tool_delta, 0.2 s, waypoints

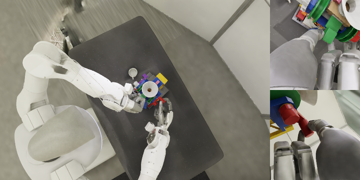R 145 1022 105, -34 -36 87, -52 -70 -49, 15, tips -45 -86 192, -43 -108 192, -23 -77 97, -4 -81 91, 15 -88 82. L 23 1024 112, 50 70 51, 57 17 -80, 20, tips -42 83 195, -41 112 195, -21 75 100, -1 76 94, 18 83 84. Camera 1322, 0 99 16, 100 0 0

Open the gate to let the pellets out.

R500500500500500500493t500501500i500500500 L502500502500500500492t500500500i500500500r500500500
